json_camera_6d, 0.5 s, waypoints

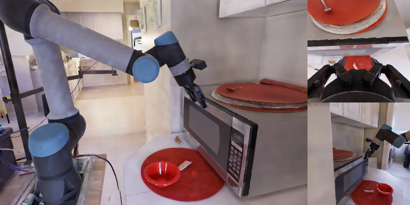R 184 4 766, 51 79 35, 20 29 -94, 85. Camera 552, -2 -95 -30
{"arm": {"position": [0.184, 0.004, 0.766], "rotation": [0.839, -0.543, 0.009, 0.196, 0.287, -0.938], "gripper": 0.085}}

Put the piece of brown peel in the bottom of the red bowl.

{"arm": {"position": [0.186, 0.093, 0.942], "rotation": [0.867, -0.498, -0.011, 0.162, 0.302, -0.940], "gripper": 0.085}}
